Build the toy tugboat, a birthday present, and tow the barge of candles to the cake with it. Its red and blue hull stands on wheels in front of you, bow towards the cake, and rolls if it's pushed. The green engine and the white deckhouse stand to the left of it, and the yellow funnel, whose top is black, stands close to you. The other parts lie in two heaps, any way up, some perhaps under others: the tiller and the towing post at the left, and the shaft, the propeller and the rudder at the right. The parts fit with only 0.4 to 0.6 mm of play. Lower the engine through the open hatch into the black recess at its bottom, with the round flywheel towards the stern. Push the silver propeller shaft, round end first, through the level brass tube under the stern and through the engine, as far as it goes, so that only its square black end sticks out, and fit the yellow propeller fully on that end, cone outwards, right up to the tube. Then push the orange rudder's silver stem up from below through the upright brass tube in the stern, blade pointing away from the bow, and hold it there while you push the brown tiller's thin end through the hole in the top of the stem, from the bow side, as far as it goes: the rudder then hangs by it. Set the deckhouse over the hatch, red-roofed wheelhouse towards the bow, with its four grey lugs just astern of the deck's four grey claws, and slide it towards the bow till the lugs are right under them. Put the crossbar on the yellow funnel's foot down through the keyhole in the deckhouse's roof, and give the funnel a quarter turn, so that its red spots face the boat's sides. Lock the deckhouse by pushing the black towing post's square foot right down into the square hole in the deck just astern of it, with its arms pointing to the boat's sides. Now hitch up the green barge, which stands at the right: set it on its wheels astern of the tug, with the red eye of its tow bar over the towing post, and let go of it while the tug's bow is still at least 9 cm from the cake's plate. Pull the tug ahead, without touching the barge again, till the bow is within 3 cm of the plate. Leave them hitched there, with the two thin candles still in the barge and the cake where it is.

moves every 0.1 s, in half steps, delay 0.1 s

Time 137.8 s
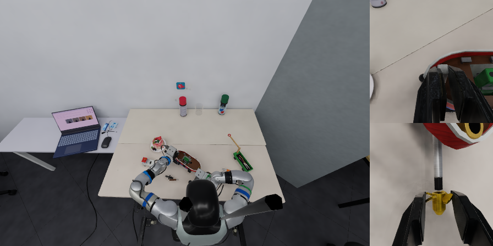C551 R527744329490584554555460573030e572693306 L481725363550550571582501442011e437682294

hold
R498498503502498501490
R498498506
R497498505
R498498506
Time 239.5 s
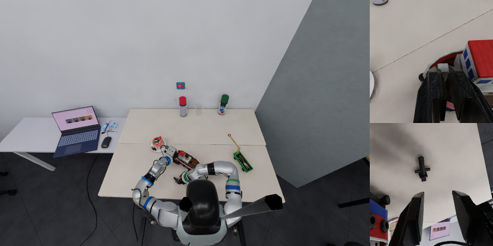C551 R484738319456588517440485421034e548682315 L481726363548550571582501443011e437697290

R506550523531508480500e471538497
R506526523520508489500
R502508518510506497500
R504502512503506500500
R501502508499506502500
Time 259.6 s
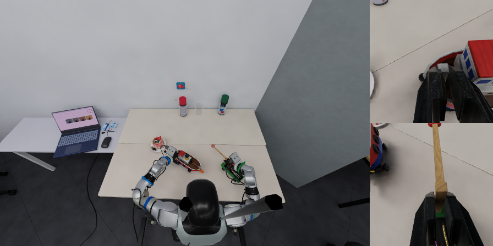C551 R554726346442551563575504566010e581714277 L481726363549550571582501443011e437697290

R401480428507472497491
R402484427506472499491
R404492435503474500491
R409496446503476500491
R430506475504486498491
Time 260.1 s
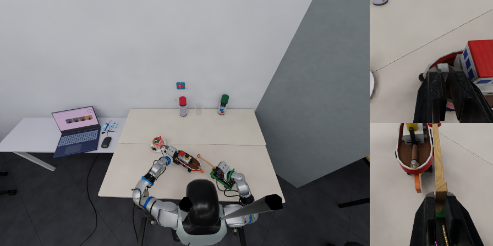C551 R533724331430550551560503580010e578719273 L481726363549550571582501443011e437697290

R447512499504492498491
R473510510
R490504510
R501500508
R501496508
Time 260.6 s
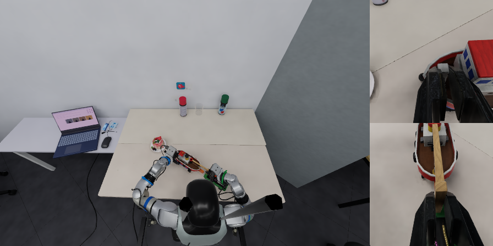C551 R526726330429551548557502582010e575720276 L481726363549550571582501443011e437697290

R501496508
R501494508
R501496506
R500496503
hold
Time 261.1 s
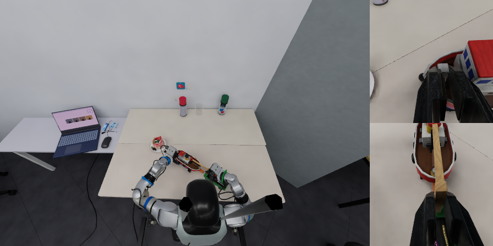C551 R526726331429550549557501582010e575720276 L481726363549550571582501443011e437697290

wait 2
R499504502
R496506502500498497491
R494510501
R497510498
R501508498
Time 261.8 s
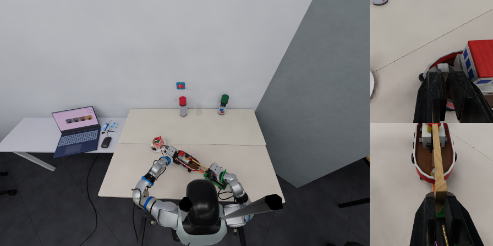C551 R526726331429550549557500582010e575720276 L481726363549550571582501443011e437697290

R501508498
R501506498
R500506497
R501506496
R502506497
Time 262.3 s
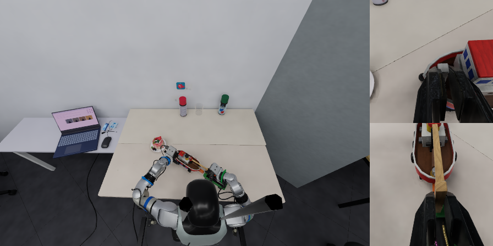C551 R526727331429551549557500582010e575720276 L481726363549550571582501443011e437697290

hold
hold
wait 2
R498502499
R498502499
R498504499
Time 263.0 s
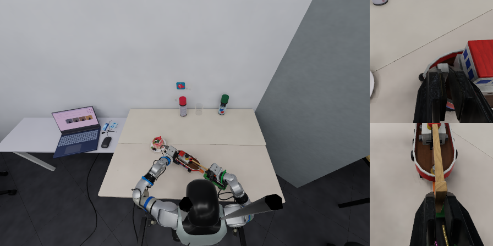C551 R526728331429551549557500582010e575720275 L481726363549550571582501443011e437697290

R498504499
R498506499
R500506500
R499506502
R499506502
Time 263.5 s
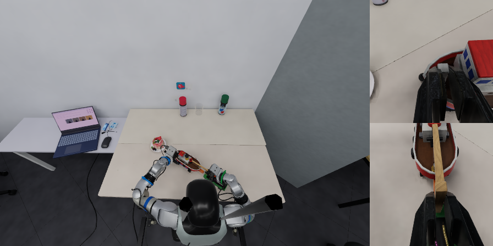C551 R526729331429551549557500582010e575721274 L481726363549550571582501443011e437697290

R498504499
hold
hold
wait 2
R498502499
R498506499
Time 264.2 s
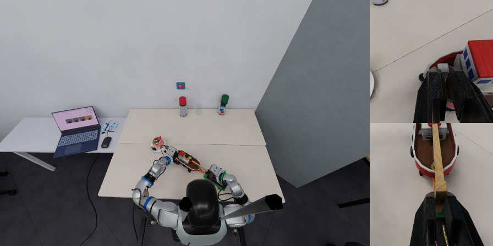C551 R526730330429551549557500582010e575721273 L481726363549550571582501443011e437697290

R500508500
R500510503
R500508503
R499506502
R500504500
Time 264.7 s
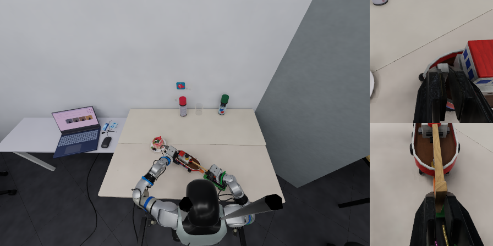C551 R526731331429551549557500582010e575721272 L481726363549550571582501443011e437697290

R500504500
R500502500499500502521
R500502500499500502521
R500502500499500502515
hold
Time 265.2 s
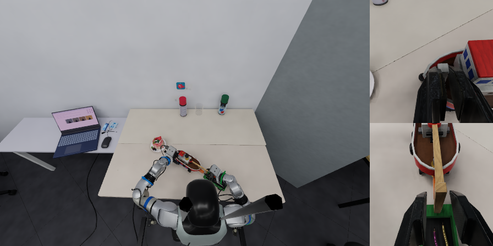C551 R526732331429550549557500582029e575721272 L481726363549550571582501443011e437697290

hold
hold
hold
R506490492
R511480484499498502500
R520464478
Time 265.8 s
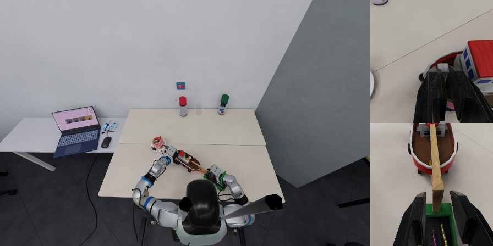C551 R527731330429550549557501582029e576721272 L481726363549550571582501443011e437697290

R527454475
R526446477
R525440478
R520446482e525472520
R516456484e525470517
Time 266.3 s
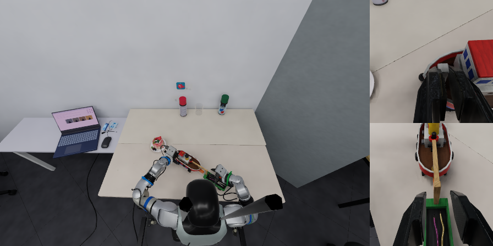C551 R532719326428550549556500583029e579718273 L481726363549550571582501443011e437697290

R508476489
R502488494
hold
hold
hold
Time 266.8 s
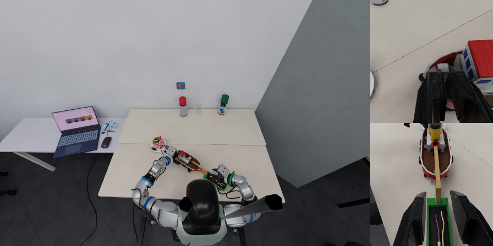C551 R533716324427549548556502583029e581715275 L481726363549550571582501443011e437697290

L502494497503500502490
L506488495504500505490
L509486494505500506490
L506488495504500505490
L499490502
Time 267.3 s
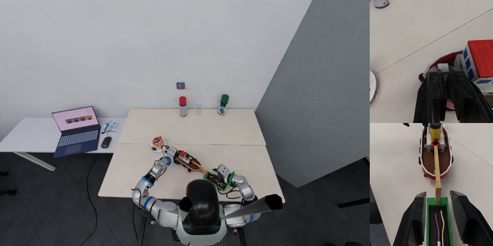C551 R533716324428550548556501583029e581715275 L482724363547550573582505444011e437696290

L492494504502500504490
L482494512
L475494519
L461494528
L450492536
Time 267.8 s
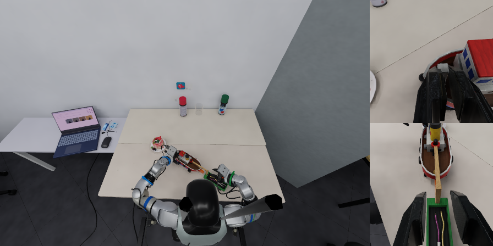C551 R533716324428550548556501583029e581715275 L480725363549552570581503441011e437696291

L444488541506498502490
L440486544508498503490
L439486545508496503490
L436486546508496503490
L437486544507496505490
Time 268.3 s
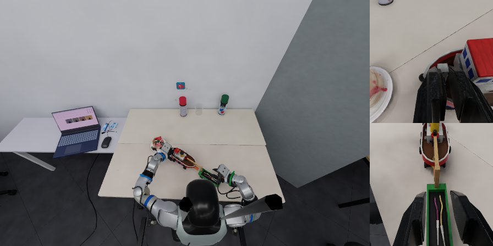C551 R533716324428550548556501583029e581715275 L471726370551552569580503439011e439695294

L440486541507494505490
L448486532507492505490
L456486528507492505490
L464486524507496505490
L475488519506498502490
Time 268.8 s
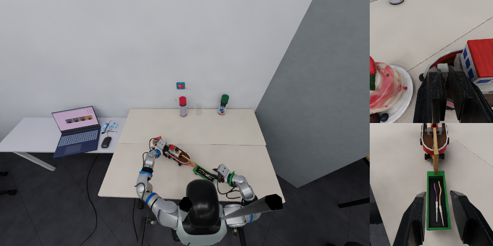C551 R533716324428550548556501583029e581715275 L463726376549552570581503441011e442694298

L476486517506496502490
L474486516506496502490
L482490512503494500490
L487494508502494497490
L492498504500494493490
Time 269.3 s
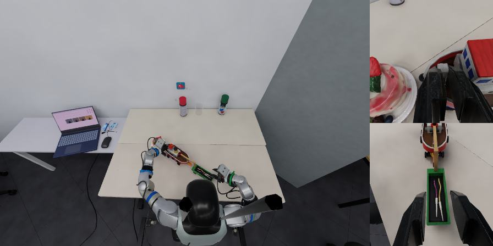C551 R533716324428550548556501583029e581715275 L462726377551551569580502440011e444694299

L495502504499494492490
L495502504499494494490
L493502503
L492502501
L492502501
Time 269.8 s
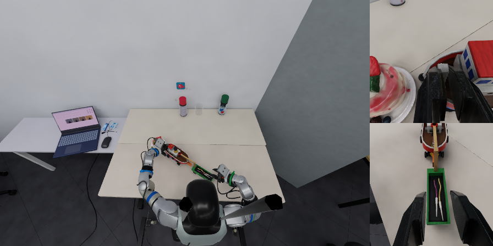C551 R533716324428550548556501583029e581715275 L462725377552550570580500440011e444695300

L493502503
L492502501
L492502501
L494502501
L496502499
hold
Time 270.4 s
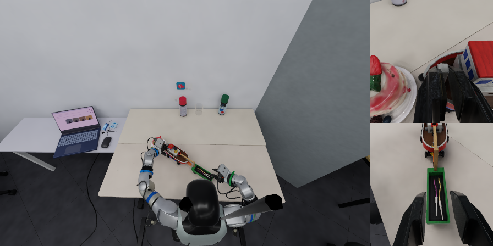C551 R533716324428550548556501583029e581715275 L462725378551550570581499442011e444695300

hold
hold
hold
L498502499500500500514
L498500499500500500507
hold
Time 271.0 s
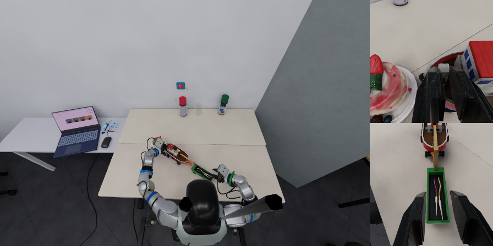C551 R533716324428550548556501583029e581715275 L460725378549550572582500443019e444695299

L507502497
L506502499
L506502499
L504502498
L497496493
L492490487
L488478479
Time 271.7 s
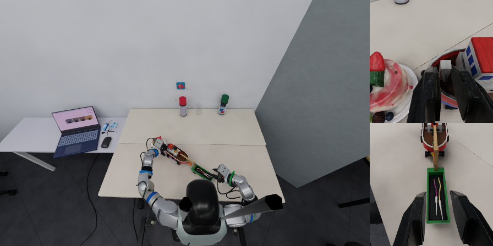C551 R533716324428550548556501583029e581715275 L460725377550550571582500442018e442694298

L486474475
L485462470
L487452466
L489450468
L492454473
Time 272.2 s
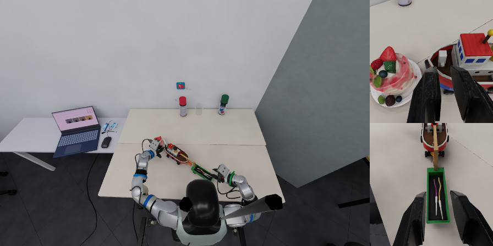C551 R533716324428550548556501583029e581715275 L455718370549550571582500443018e437690292

L496472485
L500486493
L501496498
hold
L497496500
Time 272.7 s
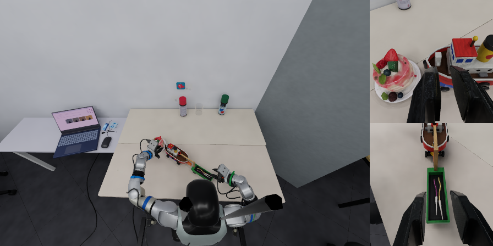C551 R533716324428550548556501583029e581715275 L455715368550550571582500442018e435688290

L497496500
hold
hold
hold
hold
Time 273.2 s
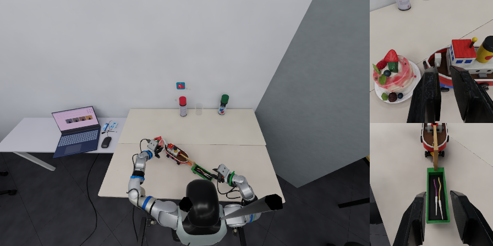C551 R533716324428550548556501583029e581715275 L455714368550549571582500442018e435688289

hold
hold
hold
hold
hold
